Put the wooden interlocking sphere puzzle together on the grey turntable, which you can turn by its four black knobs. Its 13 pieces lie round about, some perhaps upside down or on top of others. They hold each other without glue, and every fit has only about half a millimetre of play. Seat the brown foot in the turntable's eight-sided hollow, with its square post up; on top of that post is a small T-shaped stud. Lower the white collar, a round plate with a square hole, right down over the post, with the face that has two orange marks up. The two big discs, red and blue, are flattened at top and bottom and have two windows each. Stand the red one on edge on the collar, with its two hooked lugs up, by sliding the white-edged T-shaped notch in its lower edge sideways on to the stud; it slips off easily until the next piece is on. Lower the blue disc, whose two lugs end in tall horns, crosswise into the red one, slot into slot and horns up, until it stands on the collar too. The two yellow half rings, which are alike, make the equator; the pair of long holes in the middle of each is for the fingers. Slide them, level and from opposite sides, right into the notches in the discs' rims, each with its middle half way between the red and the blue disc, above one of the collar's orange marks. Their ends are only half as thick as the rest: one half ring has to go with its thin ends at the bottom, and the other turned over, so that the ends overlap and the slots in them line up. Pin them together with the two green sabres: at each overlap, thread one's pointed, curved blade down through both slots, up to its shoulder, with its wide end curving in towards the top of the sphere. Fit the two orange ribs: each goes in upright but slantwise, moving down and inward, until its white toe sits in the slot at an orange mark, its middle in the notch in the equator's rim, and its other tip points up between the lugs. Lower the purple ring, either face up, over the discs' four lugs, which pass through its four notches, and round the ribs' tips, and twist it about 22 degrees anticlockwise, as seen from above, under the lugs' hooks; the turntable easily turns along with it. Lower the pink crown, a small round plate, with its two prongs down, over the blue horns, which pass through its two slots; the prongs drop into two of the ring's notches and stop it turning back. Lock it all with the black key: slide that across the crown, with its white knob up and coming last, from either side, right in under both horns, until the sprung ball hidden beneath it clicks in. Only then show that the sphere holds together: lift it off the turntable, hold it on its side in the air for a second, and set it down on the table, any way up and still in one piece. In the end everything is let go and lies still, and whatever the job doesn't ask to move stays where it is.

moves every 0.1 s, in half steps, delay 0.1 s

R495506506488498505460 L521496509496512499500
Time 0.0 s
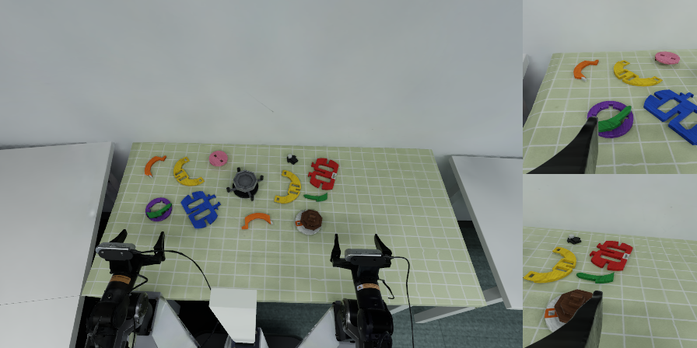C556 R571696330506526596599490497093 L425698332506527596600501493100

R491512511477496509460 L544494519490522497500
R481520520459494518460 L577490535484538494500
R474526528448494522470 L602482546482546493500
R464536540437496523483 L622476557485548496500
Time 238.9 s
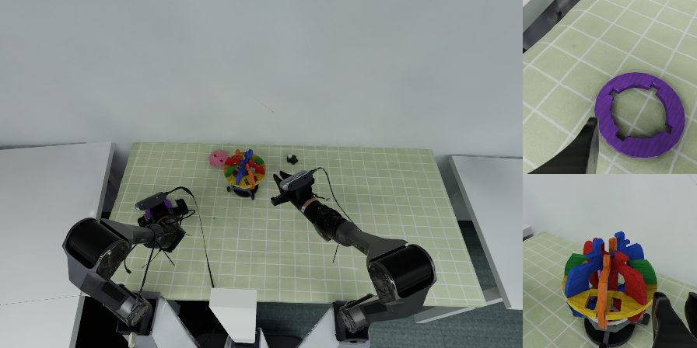C556 R518691377447525581584499555016 L422725365458564564584500555100

R500506497 L490512500494484498500
R500506497 L496508502497492497500
R500504497 L497504503
R500504497 L499502504
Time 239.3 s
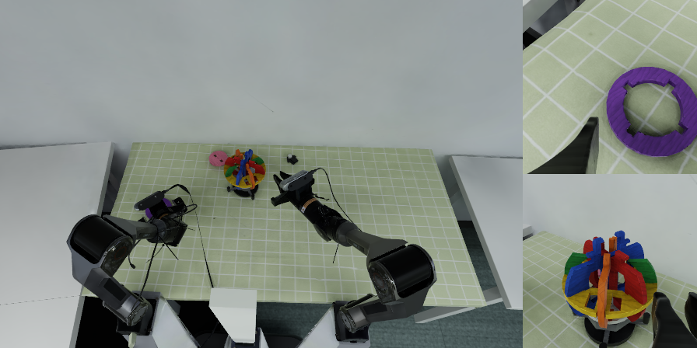C556 R518691377447525581584500555016 L421727365455566560580501560100

L502502504
L502502504
L502504504
L500504503
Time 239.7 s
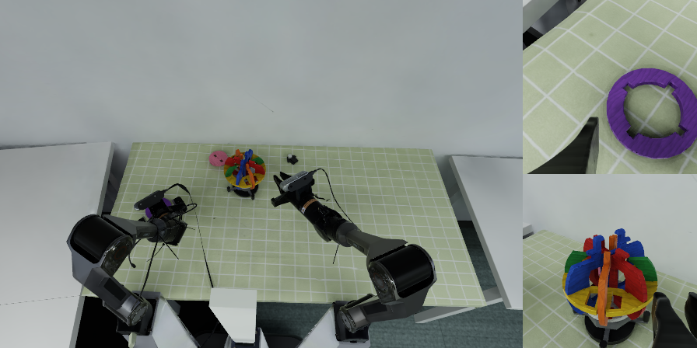C556 R518691377447525581584499555016 L421727365455567559580501560100

hold
hold
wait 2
L491512511
L481524523
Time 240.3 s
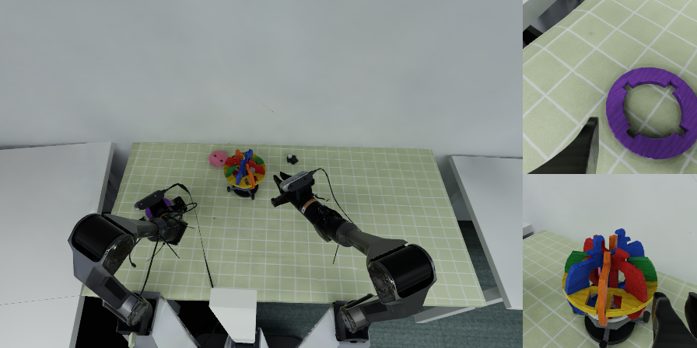C556 R518691377447525581584499555016 L420728366454567558580501561100

L480528527
L484526528
L490520525
L489518522
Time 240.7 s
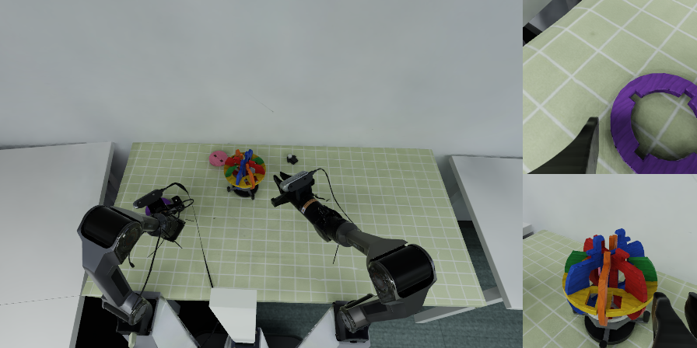C556 R518691377447525581584499555016 L417733370454567558579502561100

L493510515
L498504509
L501500506
L502498504
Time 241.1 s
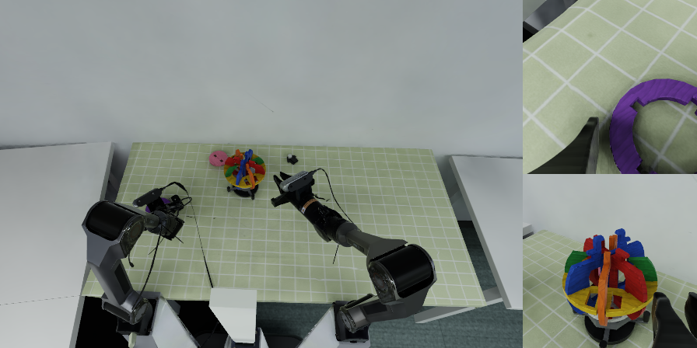C556 R518691377447525581584499555016 L416734371454567558580502560100

hold
hold
L502498501503500500460
L502498501502500501460
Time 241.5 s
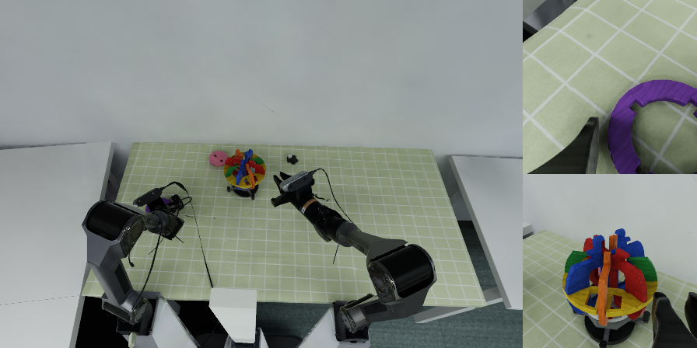C556 R518691377447525581584499555016 L416734372455567559580501560089

L500500500502500501460
L500500500500500503460
L498500499502498501460
hold
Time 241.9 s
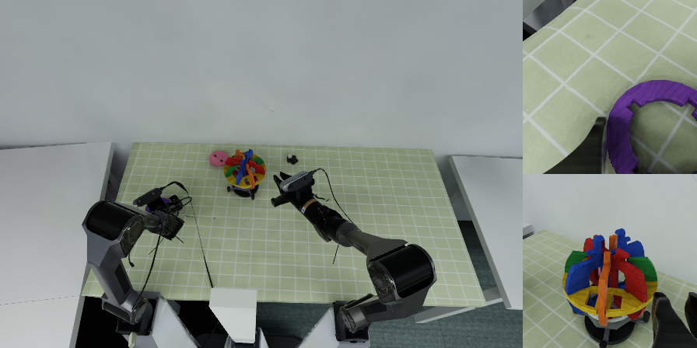C556 R518691377447525581584499555016 L416734372455567559580501561089

hold
hold
hold
L498486499
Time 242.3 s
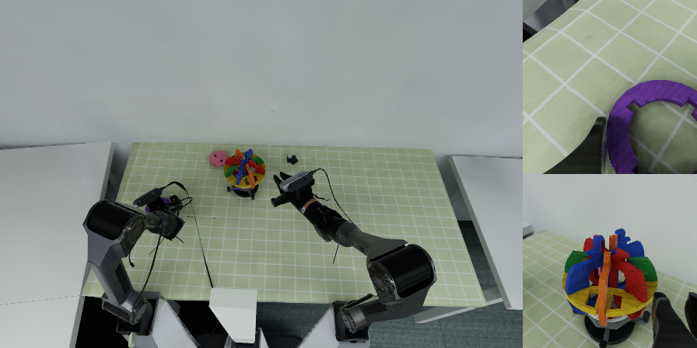C556 R518691377447525581584499555016 L416734372454566559579501561089

L501472498
L520442504505512491490
L541416513511524483490
L577396523517544473490
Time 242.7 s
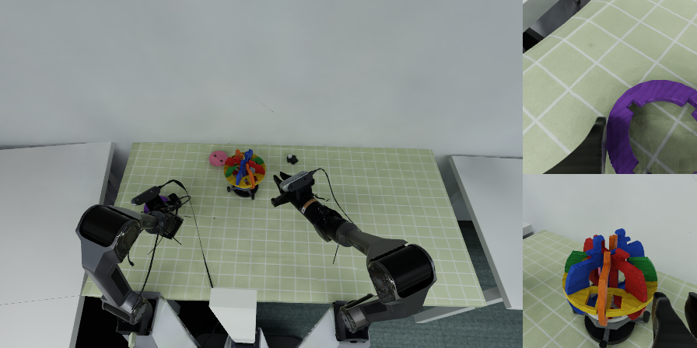C556 R518691377447525581584499555016 L418726373459566563581496558089

L599390525520558470490
L619390526519570474490
L628390528517576480490
L635390531515582489490
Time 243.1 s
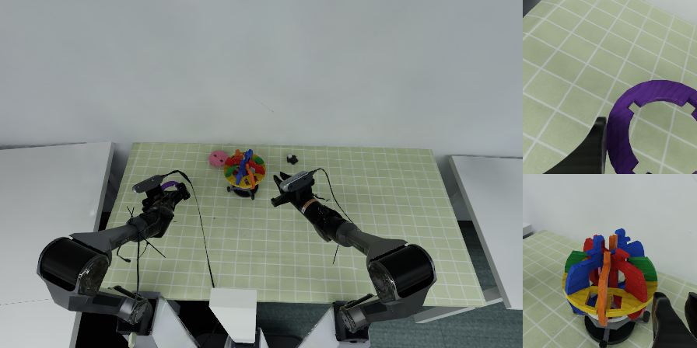C556 R518691377447525581584499555016 L435709377493563578593477527089

L639392532515586494490
L642400532513590503490
L643406531511592509490
L640422528509592518490
